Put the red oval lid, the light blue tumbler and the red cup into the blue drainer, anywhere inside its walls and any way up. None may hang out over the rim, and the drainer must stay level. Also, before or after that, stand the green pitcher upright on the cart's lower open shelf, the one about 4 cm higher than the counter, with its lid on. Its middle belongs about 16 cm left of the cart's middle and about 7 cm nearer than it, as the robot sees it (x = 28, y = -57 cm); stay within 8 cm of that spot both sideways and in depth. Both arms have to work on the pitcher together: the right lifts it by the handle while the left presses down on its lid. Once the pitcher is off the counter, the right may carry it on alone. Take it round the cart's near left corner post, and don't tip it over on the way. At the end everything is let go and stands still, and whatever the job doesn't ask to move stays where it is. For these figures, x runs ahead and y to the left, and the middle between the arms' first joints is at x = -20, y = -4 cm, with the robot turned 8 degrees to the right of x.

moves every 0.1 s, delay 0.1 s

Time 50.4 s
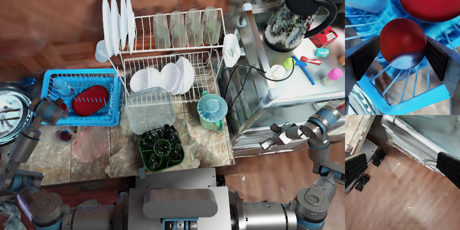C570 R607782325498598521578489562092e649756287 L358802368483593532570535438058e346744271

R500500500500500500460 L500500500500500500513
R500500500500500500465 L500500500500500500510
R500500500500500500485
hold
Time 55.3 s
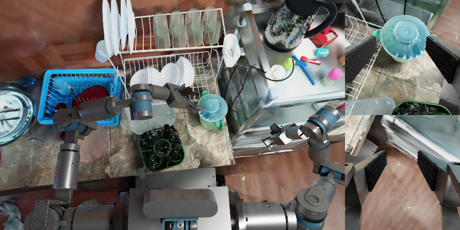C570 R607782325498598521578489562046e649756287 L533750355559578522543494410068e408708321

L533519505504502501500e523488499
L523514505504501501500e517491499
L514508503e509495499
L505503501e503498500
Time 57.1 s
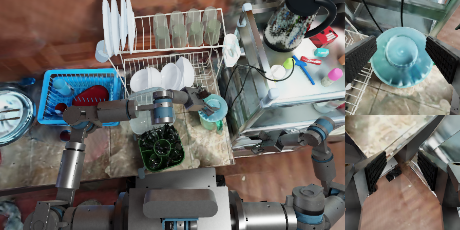C570 R586795320465592518552503586046e658761261 L546757358558577526541499409068e418703321

R471505491506491514500e515492454
R476501492506493513500e514488458
R480499494506495512500e513486463
R485497497506497510500e511484468
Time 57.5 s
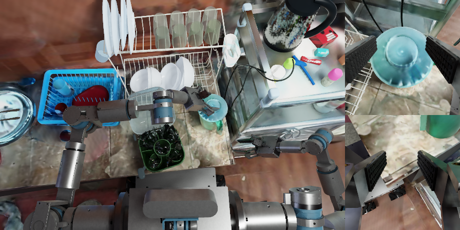C570 R574796317445581520539504592046e665758243 L546757358558577526541499409068e418703321

R489496499505498508500e510485474
R493497501504499506500e508486480
R496498501503500504500e506489485
R499499500502500502500e503493490
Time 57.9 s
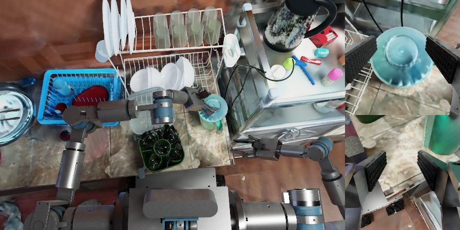C570 R570794317435572524535501593046e669752233 L546757358558577526541499409068e418703321

Re501497495
hold
hold
hold
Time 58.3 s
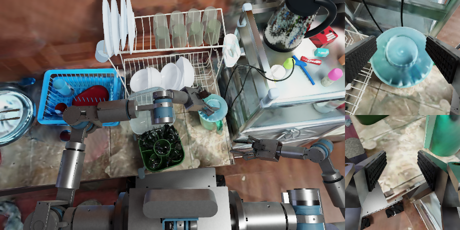C570 R570794317434571525535500594046e669751231 L546757358558577526541499409068e418703321

hold
R498500501500501501500e500500498
R494501502501501502500e498501496
R490503503502502503500e496504494
R485505505503503505500e495505491
R480507505503503506500e493506489
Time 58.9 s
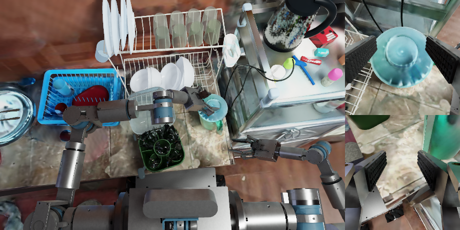C570 R567795318432568528538500592046e668752229 L546757358558577526541499409068e418703321

R477507505503504507500e491508487
R475506506505506508500e490508483
R474505505505507508500e488507479
R475504504505508509500e487508478
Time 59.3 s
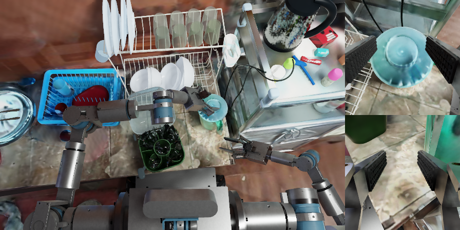C570 R557797321428559537545498589046e665754223 L546757358558577526541499409068e418703321

R475501504506509509500e486506475
R477500502506510509500e484505473
R480497501507511509500e483503471
R485494500506513509500e483501469
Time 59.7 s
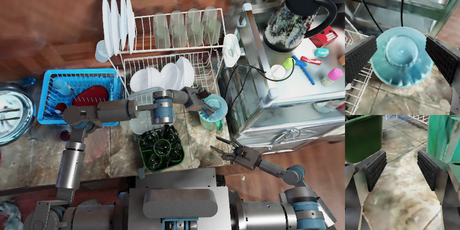C570 R547797323427545552557497582046e659757212 L546757358558577526541499409068e418703321

R489490499506514508500e482499469
R493488497506514507500e481497469
R498486495506515507500e481494469
R504484495506515506500e482492469
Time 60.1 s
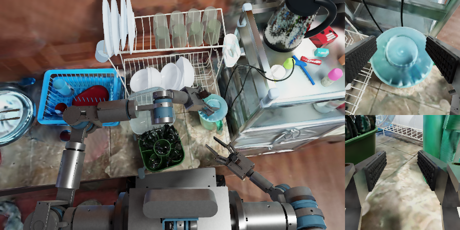C570 R544793323436531570573497568046e652756199 L546757358558577526541499409068e418703321

R508483494505515506500e482490471
R512482492504516506500e482489472
R515481491505515502500e481487473
R517483491503515503500e483487476
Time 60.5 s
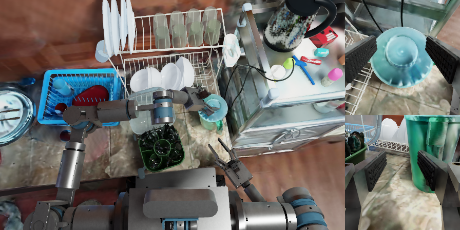C570 R547785320451520585586498550046e645752187 L546757358558577526541499409068e418703321

R518484490502514503500e485488479
R518485490502513502500e487488482
R517487492501511502500e489489485
R514489493501509501500e491491488
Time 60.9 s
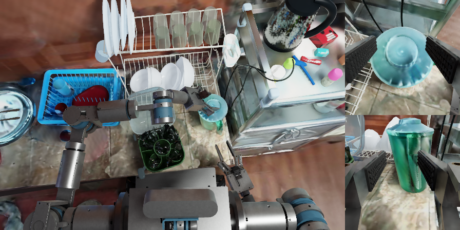C570 R555778317468515594595500532046e639747179 L546757358558577526541499409068e418703321

R510493494501506500500e493493492
R506496496500503501500e496495495
R502498498e499498498
R500500500
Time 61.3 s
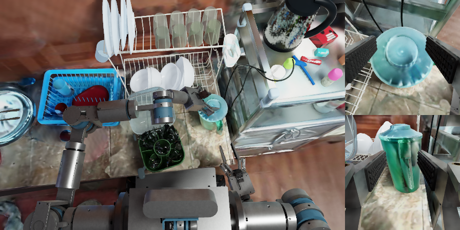C570 R558775314475514596597500525046e636744176 L546757358558577526541499409068e418703321

hold
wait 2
R503505504501503498500e491506499
R510518514501510496500e469521499
R512532524499516494500e444535501
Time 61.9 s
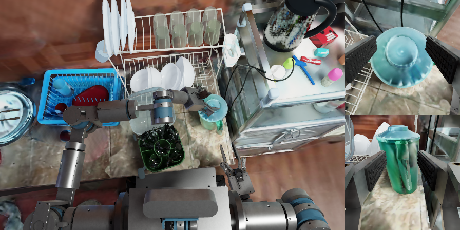C570 R560776316479514597598498521046e632747176 L546757358558577526541499409068e418703321

R506538529497519494500e427540507
R494537527496518496500e422537514
R484528522496513497500e432527517
R484515515497508498500e455515514
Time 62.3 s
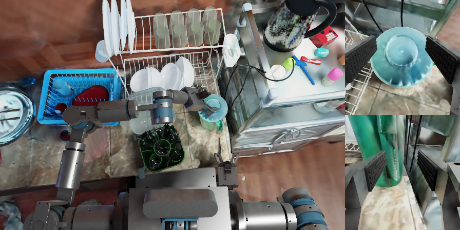C570 R560792327505519598599488497046e606760178 L546757358558577526541499409068e418703321

R493505507499503500500e481506507
R498501501
R500500500
hold
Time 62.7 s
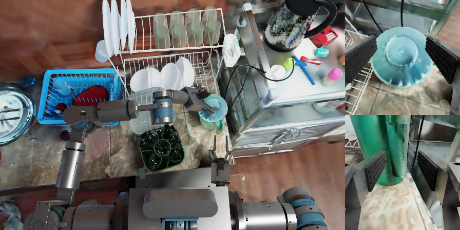C570 R557794330510520597599488493046e596764181 L546757358558577526541499409068e418703321

hold
R500503516e490508509
R499508545e475521527
R499506551e472523532
R499501527e485512518
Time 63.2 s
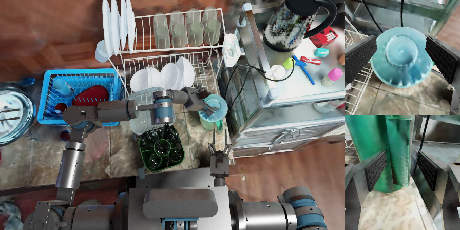C570 R557796340509520597599487493046e591768186 L546757358558577526541499409068e418703321

R499500506
hold
hold
hold
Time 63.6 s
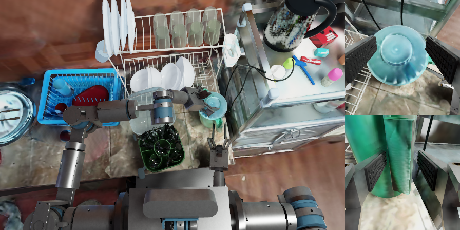C570 R557796345510520598599487493046e588770190 L546757358558577526541499409068e418703321

R500499500500500500460 L501503503500500500460
R500500500500500500460 L503507505500500500460
R500500500500500500467 L503509505500500500460
R500500500500500500471 L503511505500500500463
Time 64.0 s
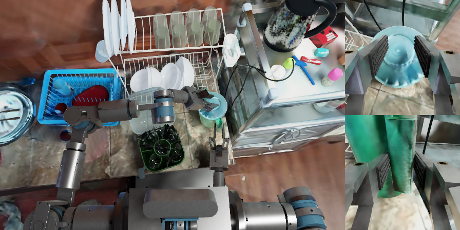C570 R556796345510520598599487493030e588770190 L546759359559577526541499409030e418703321

R500500500500500500471 L503510505500500500479
R500500500500500500471 L502509504500500500495
L501507502
L501506500
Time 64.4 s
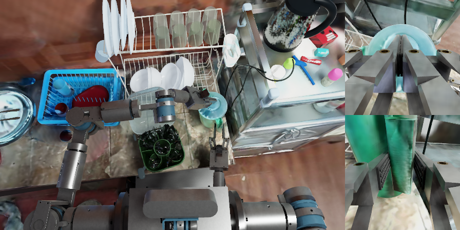C570 R556796345510520598599487493031e588770190 L547763361559577526541499409000e419705321

L500505500
L500505500e498497500
L500503500e498496500
hold
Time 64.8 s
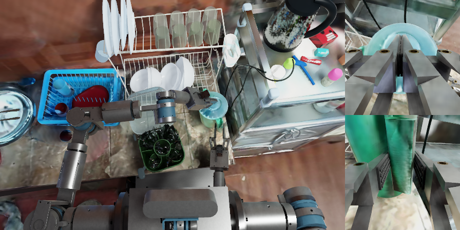C570 R557796345510520597599488492031e588770190 L548764362559576526541500409000e420706321

R500497500
R500495500
R500492500 L500495500
R500488500 L500490500
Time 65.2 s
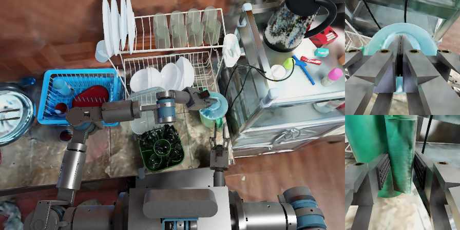C570 R557796345510521597599487493031e587770189 L548764362559576526541500409000e419705321

R500486500 L500488500
R500486500 L500486500
R500492500 L500492500
R500492500 L500492500
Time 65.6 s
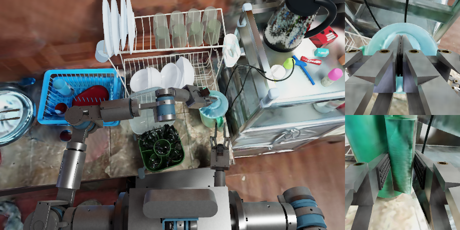C570 R557792344510521597599487493031e584767187 L548759362559576526541500409000e419702321

R500488500 L500488500
R500491500 L500492500e499490500
R500497500e502502502 L500498500e499493500
Re504504503
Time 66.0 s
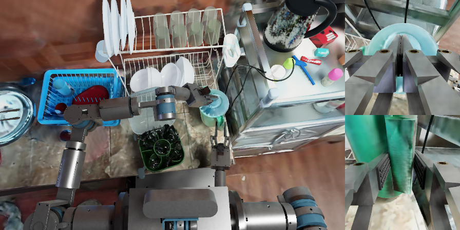C570 R557788344510521597599487493031e582766186 L548756362559576526541500409000e420700321

hold
hold
hold
L492478497e493492500
L474438489e480476500
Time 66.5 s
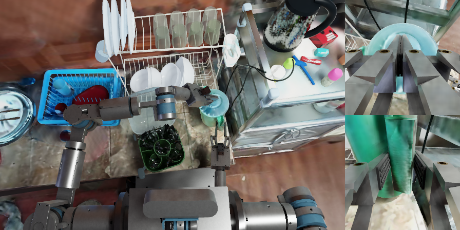C570 R557788344510521597599487493031e583767186 L547755361558577526541500409000e419698321

L469429486e477472499
L484463492e488486499
L496493498
hold
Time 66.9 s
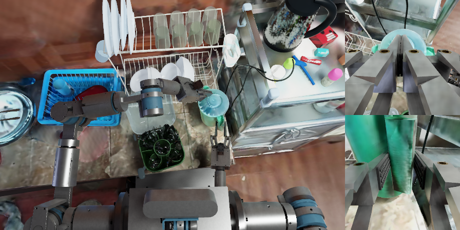C570 R557788344510521597599487493031e583767186 L539735358559576527541500409000e413691320

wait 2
R501500499e502500499
R502500495501500499490e510501498
R504499491502498499490e522502497
R506499486503497498490e535502495
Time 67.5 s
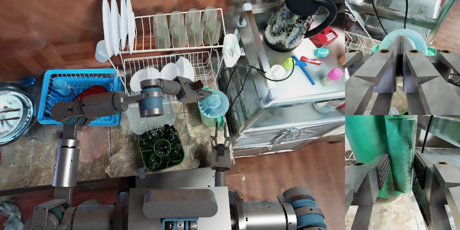C570 R557788343509520598599487493031e587767186 L538735357559577527541500409000e413691320

R508499482503496498490e546501495
R510499478503495498490e555499496
R511499475504494498490e562494497
R512499472504492497490e568489500
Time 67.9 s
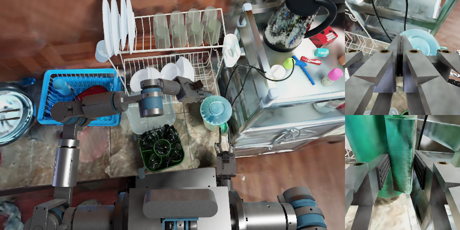C570 R561787335503515599599486499031e607767185 L538735357559577527541500409000e413691320

R514498469503491497490e572482503
R516499467502491499490e572476506
R517499466502491499490e571469510
R519498466501490499490e568464514
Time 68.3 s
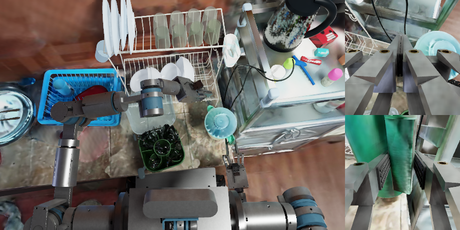C570 R567786322491511599598484510031e635759187 L538735357559577527541500409000e413691320

R520497466500490500490e564458517
R522496468499491499490e557455520
R522495471498492499490e550454522
R521495474497492500490e542454523
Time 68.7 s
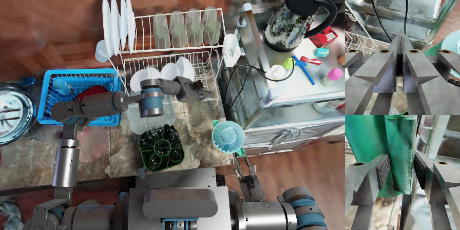C570 R576785309478511597596485524031e661742195 L538735357559577527541500409000e413691320

R520495477497493500490e535456522
R518494481498495500490e527461520
R515494486498496500490e519468517
R512496490498497500490e514474513
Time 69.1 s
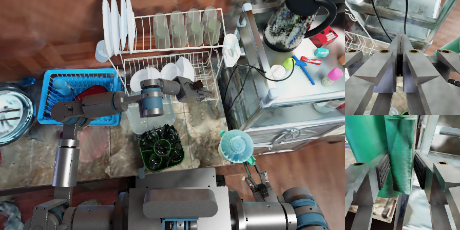C570 R583783300469515594594487533031e674726203 L538735357559577527541500409000e413691320

R507497494e508484508
R502499498e503494503
R501499500
hold
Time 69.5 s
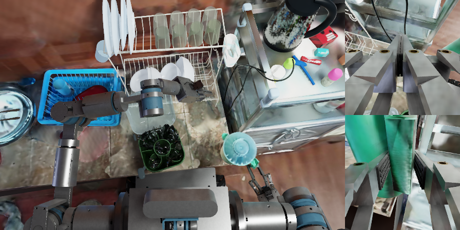C570 R586782297467516593593488535031e677720206 L538735357559577527541500409000e413691320

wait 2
R505501500e502495502
R518505500499500499490e504487504
R534509500500501497490e507477507
R547509501500501497490e508471511
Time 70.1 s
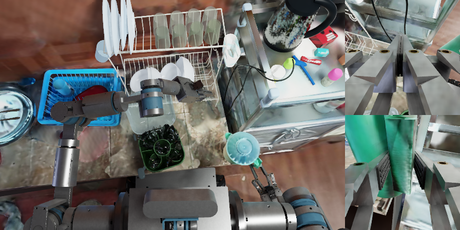C570 R591783298468517593593487534031e678716208 L539735357559577527541500409000e413691320

R555505502500499497490e510464516
R558501504501497496490e510461521
R555496506501496498490e509463526
R549491509501494499490e507465530
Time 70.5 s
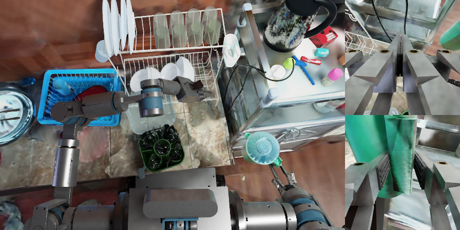C570 R614785300467517593592484536031e682702215 L539735357559577527541500409000e413691320

R540487511501492500490e505467531
R531485514501491501490e502472530
R521487512500491502490e501478530
R513492508498493501490e501484525
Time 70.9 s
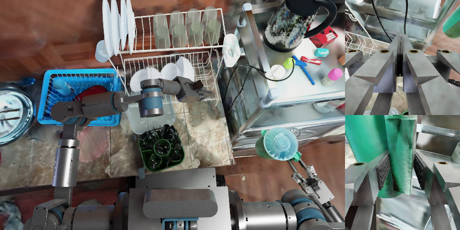C570 R630780305457516589588486545031e684690227 L538735357559577527541500409000e413691320

R506496504499495501490e500491515
R502497503e500497506
hold
hold
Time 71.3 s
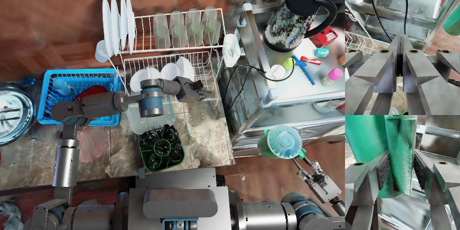C570 R633778307451516586585487551031e684687233 L538735357559577527541500409000e413691320

hold
hold
R506499509500501499490e500496508
R518498531500503496490e500491523
R529497559500505494490e499488540
